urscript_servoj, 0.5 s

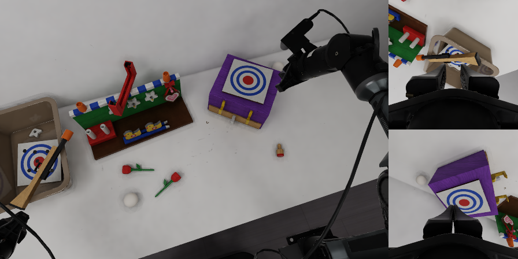R joints -12 99 -85 11 54 -42, 433 -351 213, 44 5 -90, -41 90 -15, 0. L joints 26 60 -38 -28 41 8, 263 344 209, 62 -2 -79, -41 85 -34, 22. Camera 130 -7 767, 37 -11 -92, -30 -96 0
servoj([-0.2011, 1.7361, -1.4784, 0.1883, 0.9397, -0.7417]) # right
rq_move(255) # right
servoj([0.4582, 1.0504, -0.6570, -0.4825, 0.7171, 0.1332]) # left
rq_move(200) # left

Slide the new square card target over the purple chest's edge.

servoj([-0.1973, 1.9862, -1.7792, 0.2709, 0.9914, -0.9775]) # right
servoj([0.3422, 0.9018, -0.5900, -0.2846, 0.7415, 0.0718]) # left
rq_move(198) # left
